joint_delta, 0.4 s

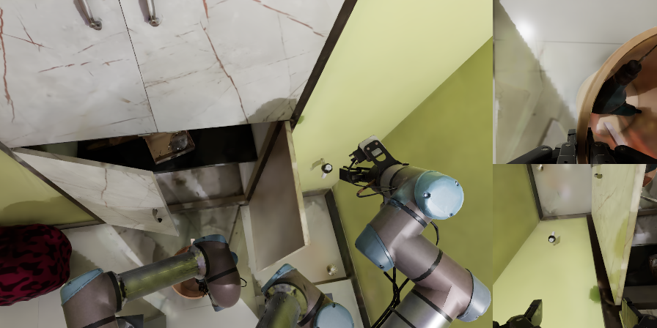R joints 44 -127 109 -95 -71 -40, 370 -379 1212, 49 -5 -87, 3 100 -3, 87. L joints 17 28 65 -176 -89 -76, 256 -46 79, 0 13 -99, -6 99 13, 13. Camera 102 25 1999, 35 -13 -93, -10 -99 10

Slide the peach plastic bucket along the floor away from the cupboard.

L499501488506497494488
